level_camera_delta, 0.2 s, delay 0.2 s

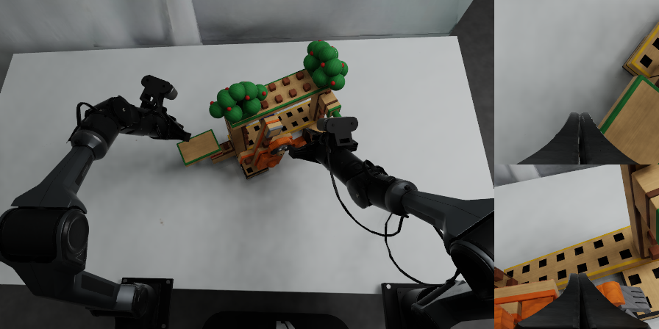R 84 737 366, -42 50 75, 89 39 24, 0. L -225 742 396, 32 89 31, 86 -14 -49, 0. Camera 869, -7 93 37, 100 8 0

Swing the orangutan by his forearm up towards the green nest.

R500500500500500500500 L507515507486499476500
